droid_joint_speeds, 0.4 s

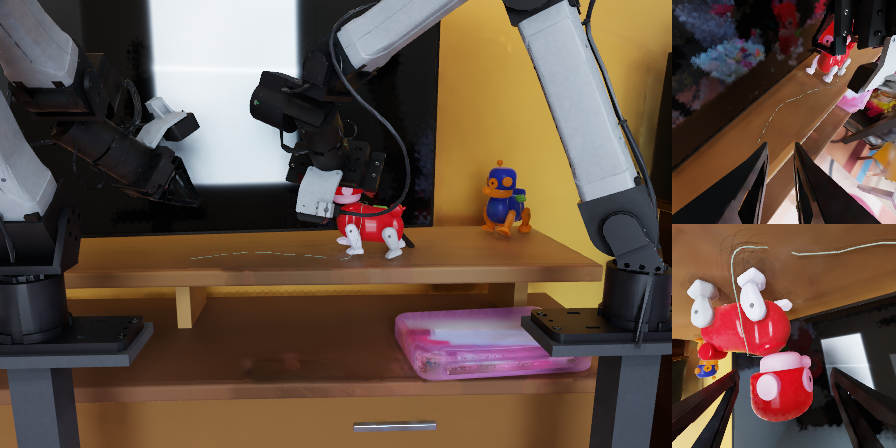R joints 58 113 82 -40 50 -108, 334 -20 115, 76 -23 -61, 35 93 8, 97. L joints 0 55 24 -14 35 30, 257 213 112, 57 -58 -58, -70 -71 1, 29. Camera -516 31 232, 98 -5 -21, -5 -100 0

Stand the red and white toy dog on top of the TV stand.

[0.14, -0.07, 0.14, -0.38, 0.04, 0.21, 0.00, 0.00, 0.00, 0.00, 0.00, 0.00, 0.00, 0.70]
